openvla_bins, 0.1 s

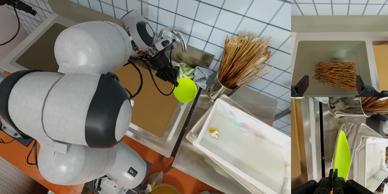R 136 -59 812, 58 68 45, 64 -4 -76, 4. L -533 -392 817, 24 2 97, 88 42 -23, 90. Camera 1208, 0 -45 -90

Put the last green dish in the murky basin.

123 128 138 129 126 127 0 128 128 128 128 128 128 255
